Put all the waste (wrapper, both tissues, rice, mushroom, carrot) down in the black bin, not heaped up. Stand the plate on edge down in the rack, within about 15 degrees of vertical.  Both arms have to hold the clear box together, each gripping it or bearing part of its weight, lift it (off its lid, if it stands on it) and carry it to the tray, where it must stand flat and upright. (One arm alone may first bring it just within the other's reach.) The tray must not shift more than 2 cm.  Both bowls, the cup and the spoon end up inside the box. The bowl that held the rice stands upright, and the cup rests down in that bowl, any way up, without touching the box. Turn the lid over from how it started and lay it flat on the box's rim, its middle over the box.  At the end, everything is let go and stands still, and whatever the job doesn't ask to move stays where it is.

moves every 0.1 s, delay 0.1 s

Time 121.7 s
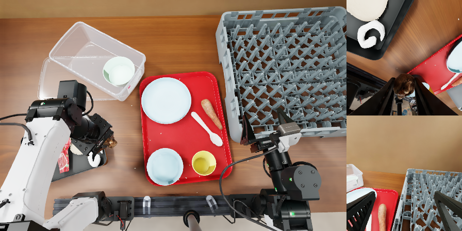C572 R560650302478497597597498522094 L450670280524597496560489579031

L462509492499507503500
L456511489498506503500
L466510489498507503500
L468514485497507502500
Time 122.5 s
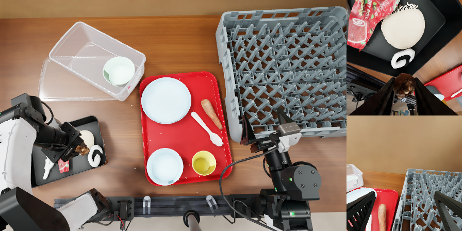C572 R560650302478497597597498522094 L428676274523597494560491579031

L477530481497506501500
L477534478496505500500
L484526480496505500500
L492524484497506500500
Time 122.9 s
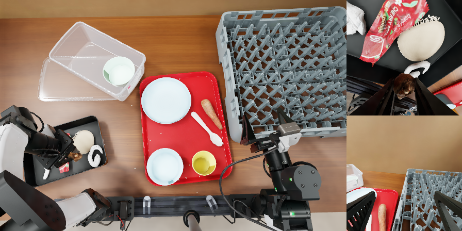C572 R560650302478497597597498522094 L421685271523597494561491579031

L497524488498505500500
L500525488497504500500
L502522488496503499500
L501518489496502500500
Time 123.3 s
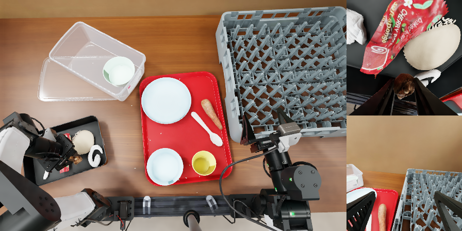C572 R560650302478497597597498522094 L420691270522597494563490577031

L501516489496501500500
L501515489497501500500
L501515489497501500500
L501515489497501499500
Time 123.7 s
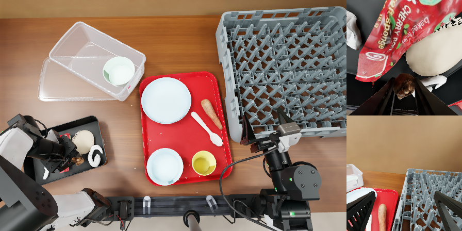C572 R560650302478497597597498522094 L420694270522597494563491577031

L501514490497502499500
L501511490497502500500
L502508491497502500500
L502507491497501500514
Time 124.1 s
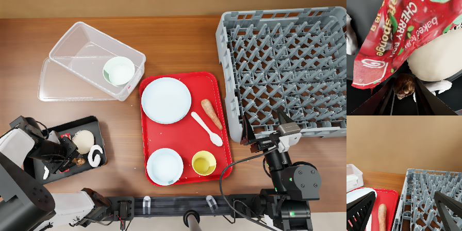C572 R560650302478497597597498522094 L419696269522597494563491577031

L502507491497501500514
L502506491497501500508
L501506491497501500500
L501506491497501500500
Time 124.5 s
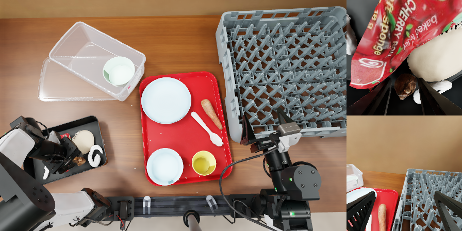C572 R560650302478497597597498522094 L419696269522597494563491577044

L501506491497501500500
L501506491497501500500
L501506491497501500500
L501505492
L500503495
L500501498
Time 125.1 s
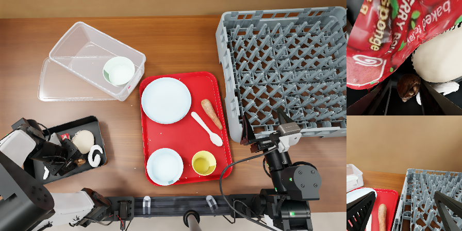C572 R560650302478497597597498522094 L420698267522597491564492577044

hold
hold
L499477508503503503500
L498454516506505506500
L510440528509506509500
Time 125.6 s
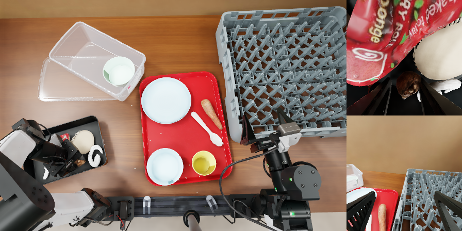C572 R560650302478497597597498522094 L421693266523597489565493576044

L523439538510506510500
L535455532506503506500
L536469527505499503500
L535475523504497502500
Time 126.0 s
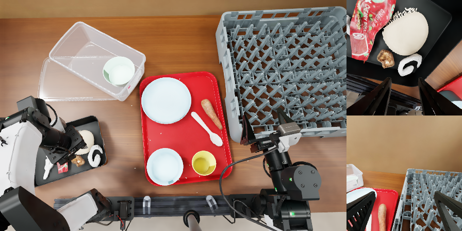C572 R560650302478497597597498522094 L430678276514599493574494567044

L528479518504496501500
L529481519503496501512
L535484519501497500512
L541485521500498500505
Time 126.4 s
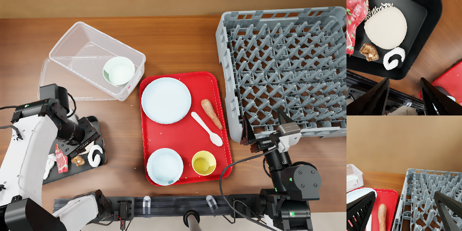C572 R560650302478497597597498522094 L440674281512599494576495565055

L533489517499497499500
L534489515500496499500
L537487516501497500500
L543485518
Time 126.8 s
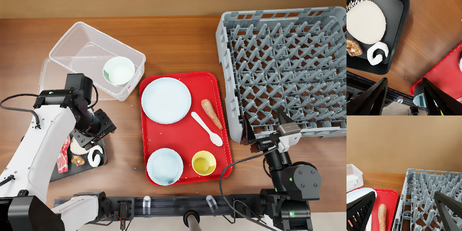C572 R560650302478497597597498522094 L451672286510599492577497563055

L534488515501497499500
L535489514501497499500
L538489514501498499500
L544488516502499499500
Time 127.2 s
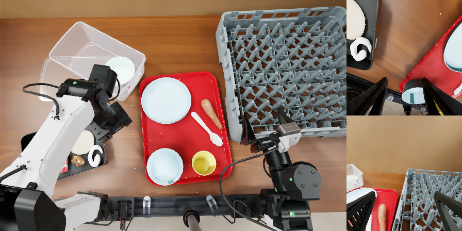C572 R560650302478497597597498522094 L462670291509599493579497562055

L536489512
L536490511501498499500
L539490513501499500500
L545490514
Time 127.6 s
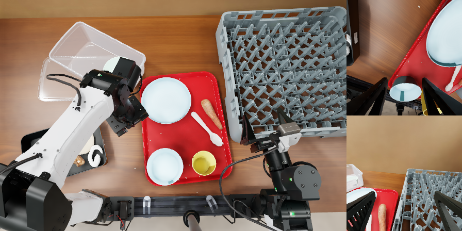C572 R560650302478497597597498522094 L474668295509599494580496560055

L535491510
L534492509501498499500
L538492510502499500500
L545492512502501500500
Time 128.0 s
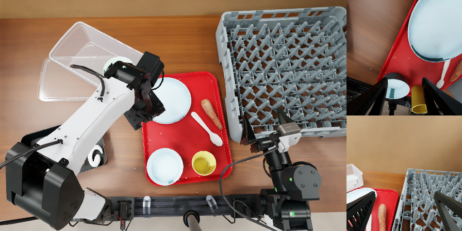C572 R560650302478497597597498522094 L486667299509599495581495559055

L534494508
L533495509501499500500
L536494509502500500500
L544495511
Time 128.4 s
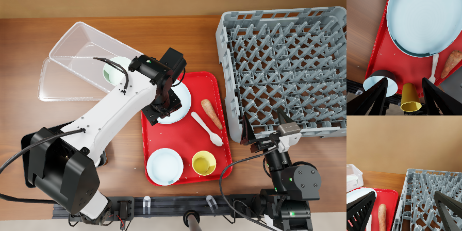C572 R560650302478497597597498522094 L497667303509599496582495557055

L534495506
L533497507502500501500
L536497508502500501500
L544498510503502500500
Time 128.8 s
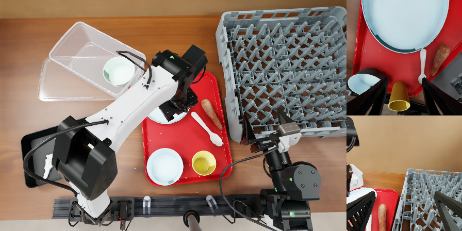C572 R560650302478497597597498522094 L509667306509600497583494555055

L534499505
L533500505
L536500507502500500500
L544503509503501500500
